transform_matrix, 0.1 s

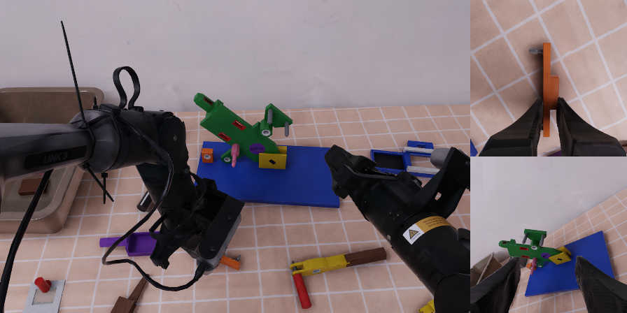R 349 -124 165, 93 29 -24, 7 -76 -64, 53. L 313 83 23, -8 -16 -98, -90 43 0, 15. Camera 14 18 543, 68 2 -73, -1 -100 -3
right matrix: 0.371 0.068 0.926 0.349 -0.580 -0.762 0.289 -0.124 0.725 -0.644 -0.244 0.165; gripper: 0.053
left matrix: -0.427 -0.901 -0.076 0.313 -0.887 0.434 -0.159 0.083 0.177 -0.001 -0.984 0.023; gripper: 0.015

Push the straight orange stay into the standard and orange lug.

right matrix: 0.568 0.098 0.817 0.311 -0.518 -0.729 0.447 -0.105 0.640 -0.677 -0.364 0.178; gripper: 0.026
left matrix: -0.368 -0.925 -0.094 0.307 -0.887 0.380 -0.262 0.061 0.278 -0.013 -0.960 0.063; gripper: 0.000
